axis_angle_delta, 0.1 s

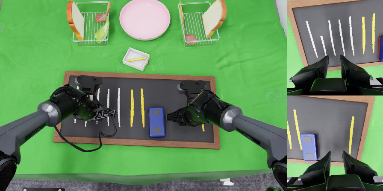R 267 -149 71, 17 0 -99, 6 -100 1, 33. L 287 162 68, 17 -3 -98, -15 -99 1, 32. Camera 13 6 871, 39 -1 -92, -1 -100 1

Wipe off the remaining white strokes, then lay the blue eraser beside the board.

right position: 0.0 -4.3 -0.3; rotation: 0.03 0.26 0.97 2.2; gripper: 2.0
left position: -0.3 -4.2 0.6; rotation: 0.15 -0.16 0.97 2.6; gripper: 4.1
